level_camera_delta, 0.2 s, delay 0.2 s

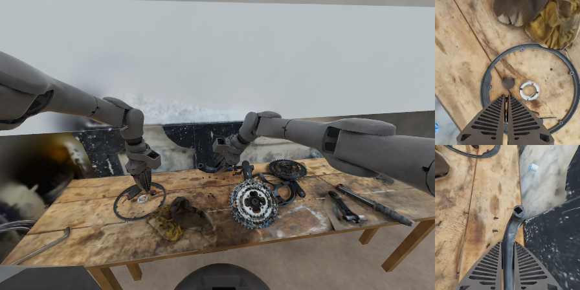R -6 538 689, -44 85 28, -13 -37 92, 22. L -315 555 572, -3 100 1, -37 0 -93, 5. Base. Camera 571, 0 50 86, 100 0 0

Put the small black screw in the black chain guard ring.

R501502500500500500478 L500500500500500500497 B500500500
